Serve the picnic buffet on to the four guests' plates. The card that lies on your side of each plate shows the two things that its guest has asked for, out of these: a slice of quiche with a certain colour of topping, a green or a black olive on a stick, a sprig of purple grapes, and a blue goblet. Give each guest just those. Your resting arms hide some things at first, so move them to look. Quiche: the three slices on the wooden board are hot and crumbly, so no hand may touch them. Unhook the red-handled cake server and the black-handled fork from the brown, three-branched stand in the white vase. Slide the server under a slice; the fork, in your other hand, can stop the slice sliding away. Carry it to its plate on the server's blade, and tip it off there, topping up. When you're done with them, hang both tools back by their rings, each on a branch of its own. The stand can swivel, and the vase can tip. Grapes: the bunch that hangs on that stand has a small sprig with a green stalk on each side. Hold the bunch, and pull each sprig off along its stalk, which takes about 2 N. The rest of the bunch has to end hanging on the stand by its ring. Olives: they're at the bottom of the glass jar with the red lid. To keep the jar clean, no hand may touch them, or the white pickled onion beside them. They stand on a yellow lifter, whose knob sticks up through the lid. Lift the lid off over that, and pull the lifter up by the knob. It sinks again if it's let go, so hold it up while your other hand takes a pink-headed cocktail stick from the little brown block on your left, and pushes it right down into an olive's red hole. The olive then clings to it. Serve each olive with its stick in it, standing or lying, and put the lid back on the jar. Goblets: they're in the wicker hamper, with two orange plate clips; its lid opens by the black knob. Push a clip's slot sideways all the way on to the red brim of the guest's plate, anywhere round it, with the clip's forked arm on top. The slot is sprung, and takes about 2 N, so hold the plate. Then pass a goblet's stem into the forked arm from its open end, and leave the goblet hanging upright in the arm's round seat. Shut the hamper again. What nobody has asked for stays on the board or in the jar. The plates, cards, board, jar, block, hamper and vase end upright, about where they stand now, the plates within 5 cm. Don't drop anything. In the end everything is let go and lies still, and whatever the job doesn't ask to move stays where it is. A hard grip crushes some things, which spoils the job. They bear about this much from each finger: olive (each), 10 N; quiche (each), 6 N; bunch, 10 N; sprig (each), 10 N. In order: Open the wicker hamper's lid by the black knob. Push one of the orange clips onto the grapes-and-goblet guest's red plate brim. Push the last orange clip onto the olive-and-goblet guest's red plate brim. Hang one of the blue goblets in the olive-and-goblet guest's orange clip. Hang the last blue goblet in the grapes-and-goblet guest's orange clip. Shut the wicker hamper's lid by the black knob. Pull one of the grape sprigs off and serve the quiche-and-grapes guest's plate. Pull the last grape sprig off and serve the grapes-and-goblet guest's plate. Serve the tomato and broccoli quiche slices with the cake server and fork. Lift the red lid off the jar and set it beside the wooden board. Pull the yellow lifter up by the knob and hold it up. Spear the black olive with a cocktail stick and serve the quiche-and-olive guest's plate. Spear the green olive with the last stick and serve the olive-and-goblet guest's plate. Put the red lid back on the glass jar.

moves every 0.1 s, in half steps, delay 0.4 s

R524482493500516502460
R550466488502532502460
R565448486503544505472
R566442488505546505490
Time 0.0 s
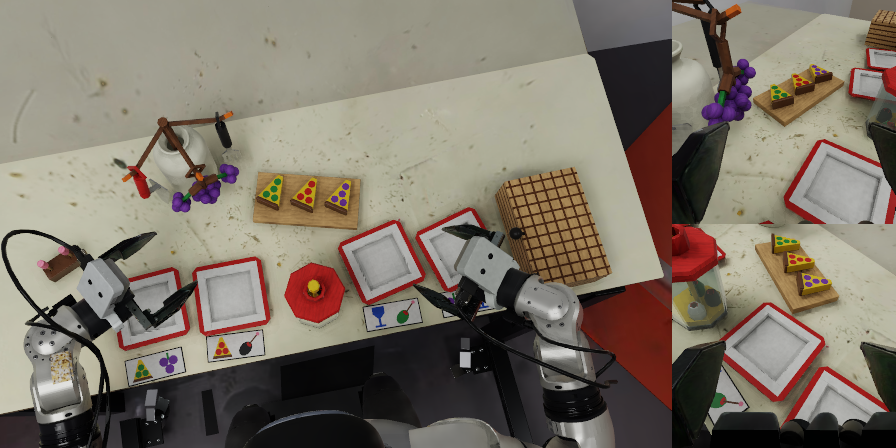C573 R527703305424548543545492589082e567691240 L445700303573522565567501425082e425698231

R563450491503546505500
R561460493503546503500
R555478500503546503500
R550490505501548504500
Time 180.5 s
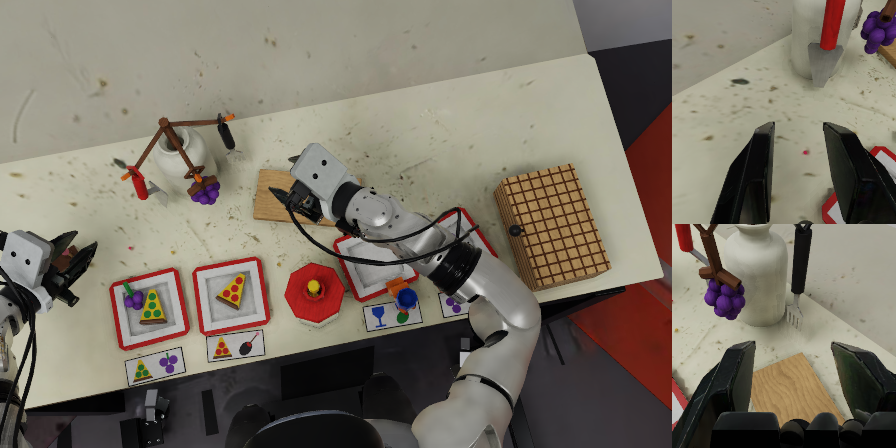C573 R477701332422542546550498587046e548683283 L413705311540547579589501454027e415665239

R545482436497488497500 L467508472502468498500
R536484430497486495500 L471510475502466498500
R528482426497484495500 L471510475502466498500
R523482425497484495500 L474508478500466498500
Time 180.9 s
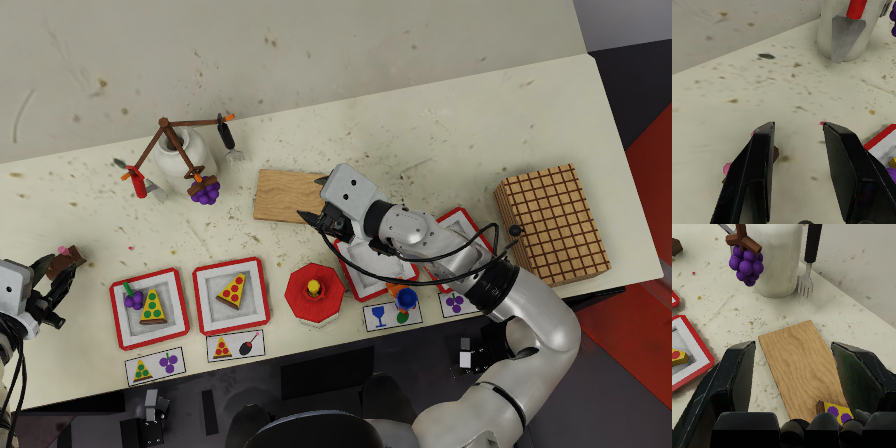C573 R487700323421547540544498590046e557680277 L405708303528547584595501468027e415664234

R519484424497486495500 L474508478500466498500
R511484431497488495500 L476510478498470498500
R507486440498488498500e516464465 L478510479498474498500
R504488452498490500500e510470472 L480508481498478500500
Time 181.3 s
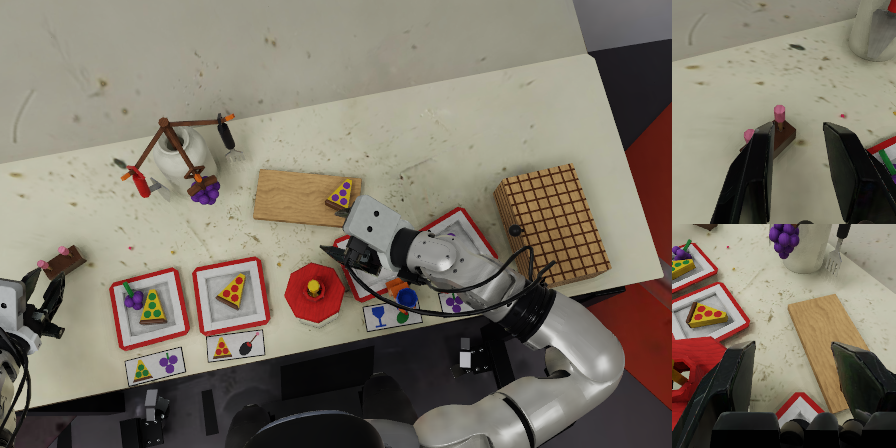C573 R494699311421552532536499593046e565673269 L401709300512545588599501486027e415661230

R505490468 L483508484498482500500
R498496483502496498500 L485516493498486500500
R492506488 L486522499498488502500
R492516490498500498500 L485524501498490502500
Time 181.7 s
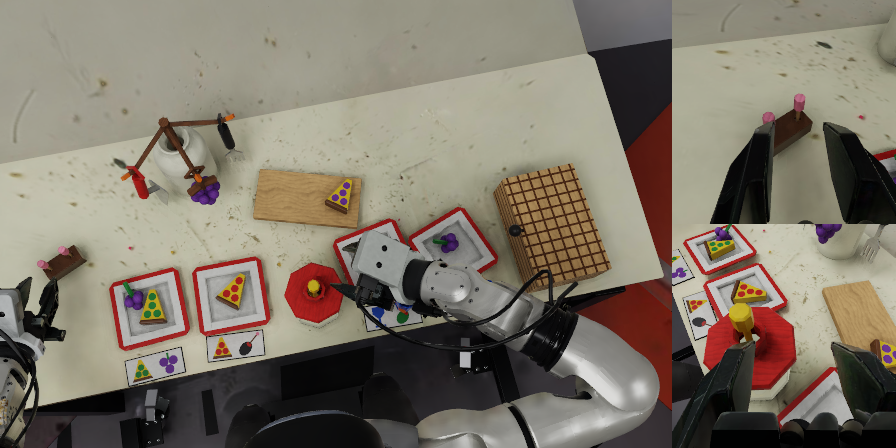C573 R497698299420556524529500596046e569666263 L398710298498545589600500502027e416659228

R498524491495500495500 L484522499498490502500
R499522494 L484520499498492502500
R501522494 L486520499498492502500
R501522494 L484520499498490502500
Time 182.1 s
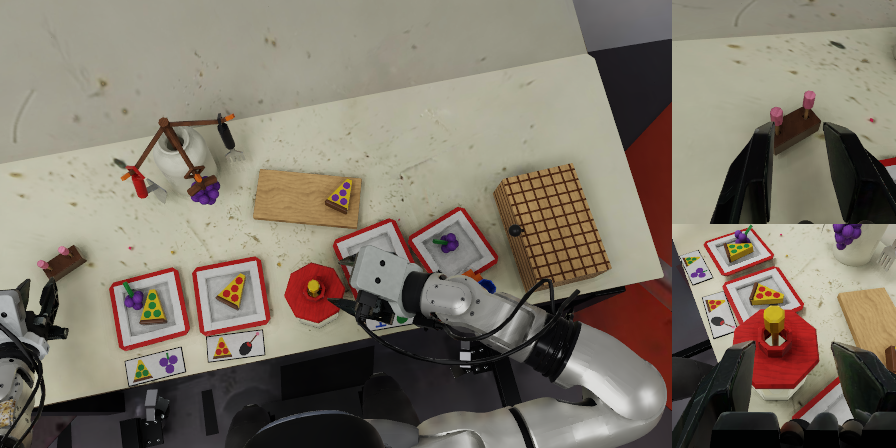C573 R495697294419555521525499597046e570664261 L397711298493544589600500508027e416660229

R501518494 L487518495498492502500
R502512498 L489512494498494500500
R504508501 L490508492
R506508501 L492508492
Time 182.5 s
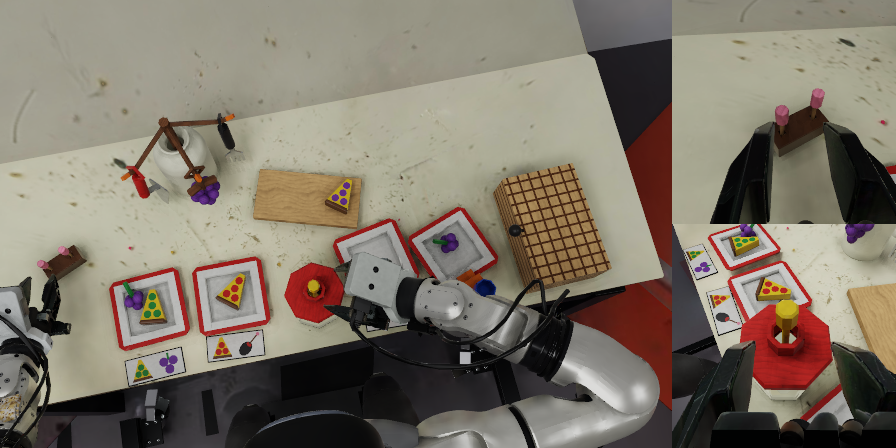C573 R494699293419556520524500597046e570667262 L396714300490544589599500512027e415662230

R506508501 L492508492
R506506501 L493508492
R503502503 L495506493
R503502503 L497504495
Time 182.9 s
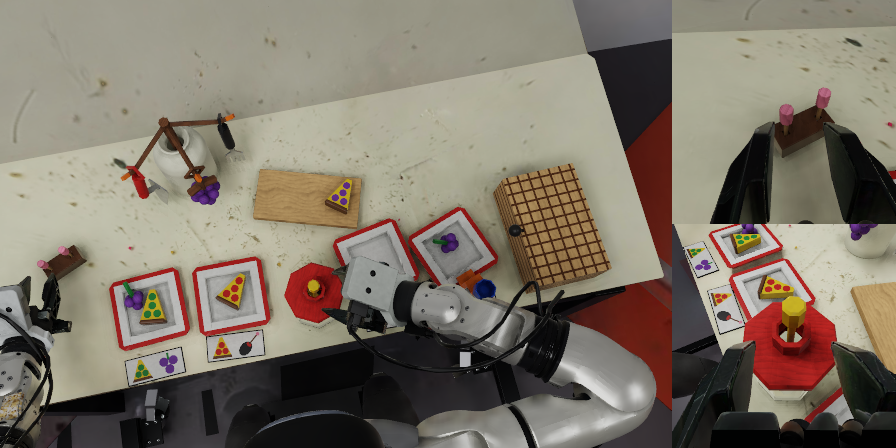C573 R494700292420556520524500597046e569668262 L395715300488544589599500514027e415663231

hold
hold
hold
hold
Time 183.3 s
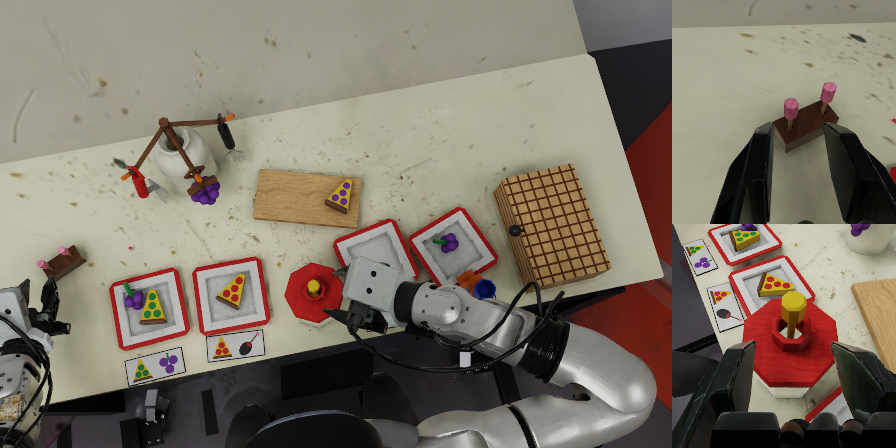C573 R494701292420557520524500597046e570668262 L394716299487545588599500515027e415663231

hold
R496504501
R491508502
R487512501
R487516501
R487516501
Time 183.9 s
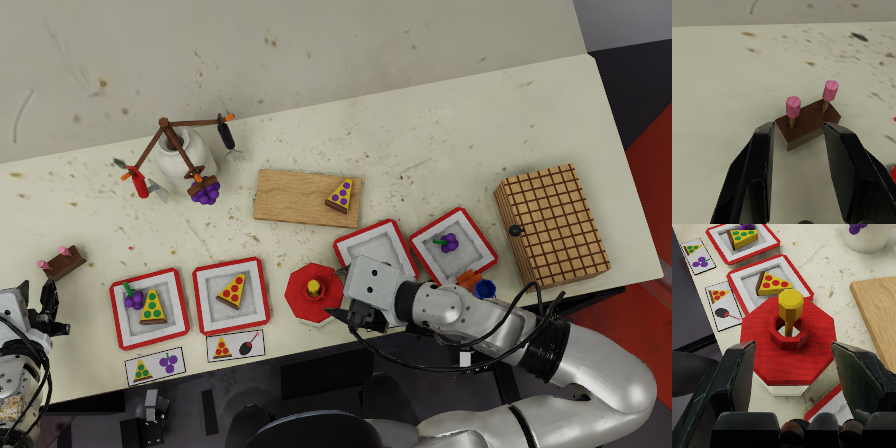C573 R494701292420557520525501597046e569669262 L394716299487545588599500515027e415663231

R489516502
R489516502498498498500
R487514501
R487514501
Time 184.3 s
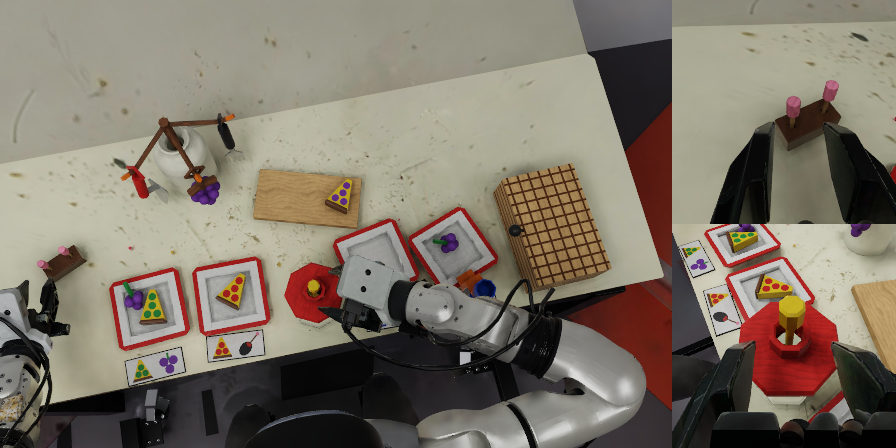C573 R492703293420556520525500597046e568672264 L394716299486545588599500515027e415663231

R487514501
R487514501
R485512501
R485512501
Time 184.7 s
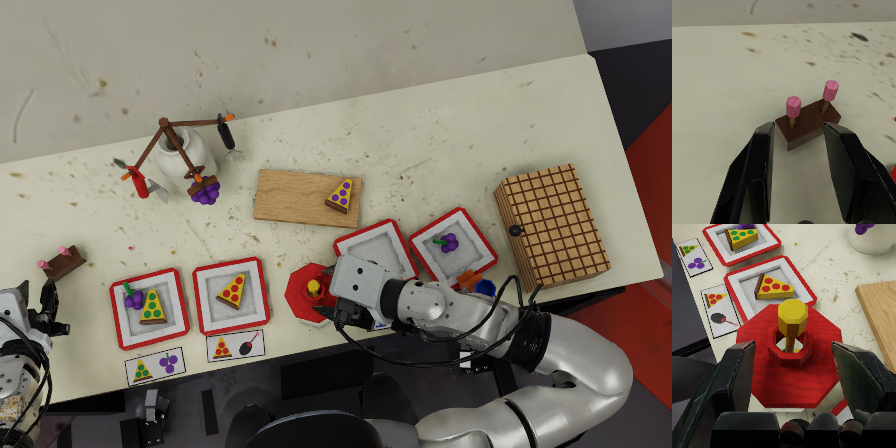C573 R490705293420557520524501597046e567675266 L394716299486545588599500515027e415663231

R489508502
R494504499
R498502500
hold
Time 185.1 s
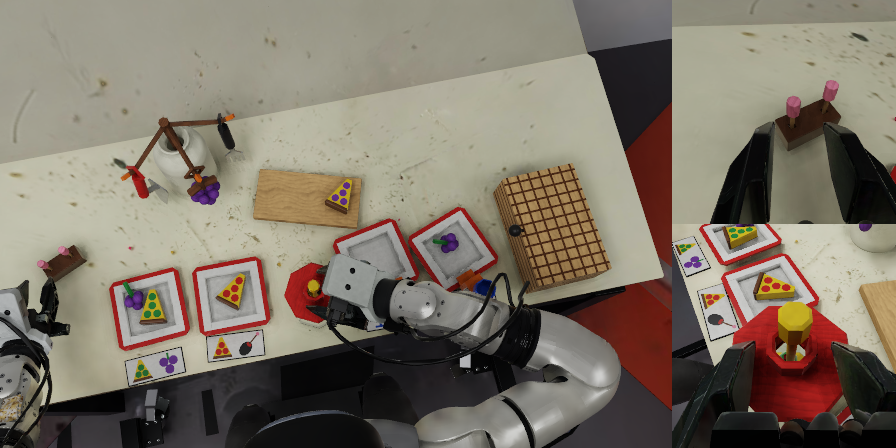C573 R488707294420557519524501597046e565678268 L394716299486545588599500515027e415663231

R497500497
R497500497
R497500495
hold
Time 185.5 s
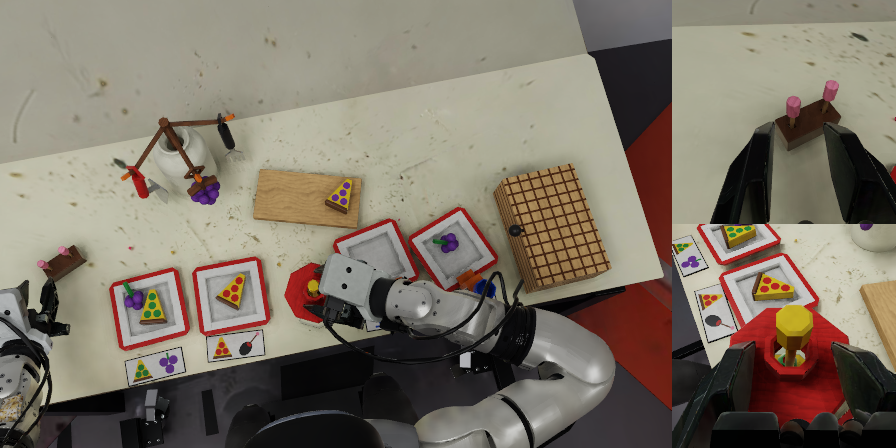C573 R487707294420557520525501597046e564679269 L394716299487545588599500515027e415663231

hold
R498500498500500500494
R498500498500500500494
R500500500500500500488
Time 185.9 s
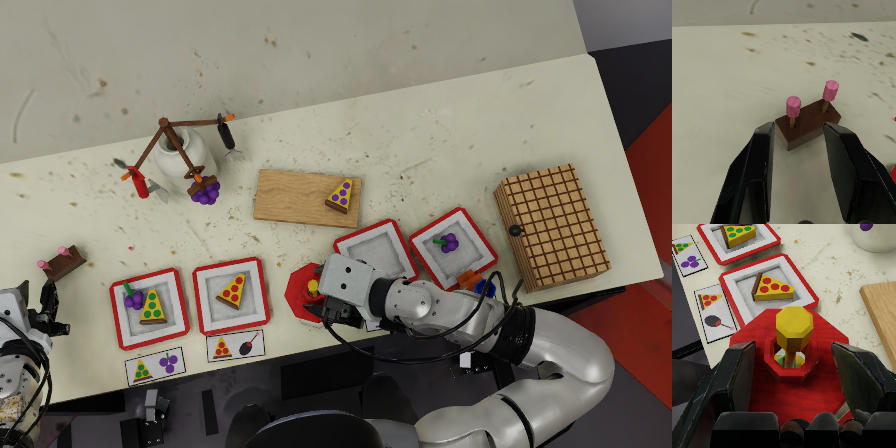C573 R487707294420557520524501597046e564679269 L394716299487545588599500515027e415663231

R500500500500500500488
R502500500500500500488
R502500502500500500488
R502500502500500498488
R502500502500500500494
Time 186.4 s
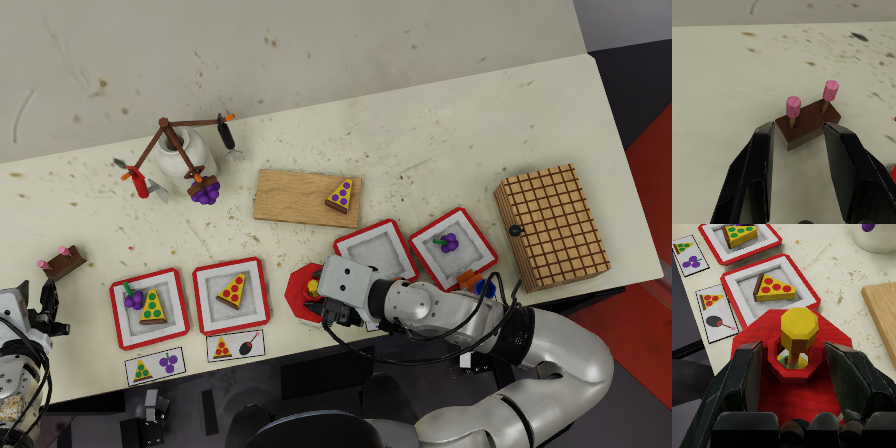C573 R487707294420557520524500597034e564679269 L394716299487545588599500515027e415663231

R502500502500502500494
R502490502500502500494
R500480500500500500504
R500470500
